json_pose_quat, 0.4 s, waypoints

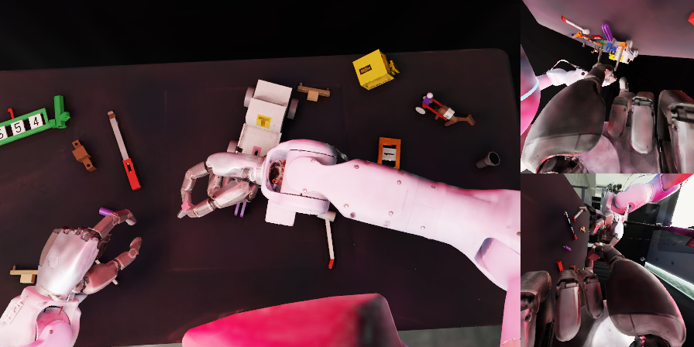R 356 133 177, -53 79 -32, -73 -22 65, 13, tips -48 -78 196, -45 -98 196, -28 -75 101, -8 -76 93, 11 -84 84. L 328 235 149, 36 -70 -62, 92 15 36, 24, tips -47 78 195, -45 111 193, -28 79 97, -7 80 91, 12 87 82. Camera 240 24 946, 20 -2 -98, -11 -99 0
{"right": {"position": [0.356, 0.133, 0.177], "rotation": [0.065, -0.526, 0.621, 0.578], "gripper": 0.013, "thumb": [-0.048, -0.078, 0.196], "index": [-0.045, -0.098, 0.196], "middle": [-0.028, -0.075, 0.101], "ring": [-0.008, -0.076, 0.093], "little": [0.011, -0.084, 0.084]}, "left": {"position": [0.328, 0.235, 0.149], "rotation": [0.417, 0.639, 0.633, -0.133], "gripper": 0.024, "thumb": [-0.047, 0.078, 0.195], "index": [-0.045, 0.111, 0.193], "middle": [-0.028, 0.079, 0.097], "ring": [-0.007, 0.080, 0.091], "little": [0.012, 0.087, 0.082]}}

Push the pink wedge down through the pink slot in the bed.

{"right": {"position": [0.376, 0.089, 0.178], "rotation": [0.053, -0.714, 0.540, 0.442], "gripper": 0.000}, "left": {"position": [0.329, 0.234, 0.150], "rotation": [0.417, 0.639, 0.632, -0.132], "gripper": 0.026, "thumb": [-0.047, 0.079, 0.194], "index": [-0.045, 0.110, 0.193], "middle": [-0.028, 0.079, 0.096]}}
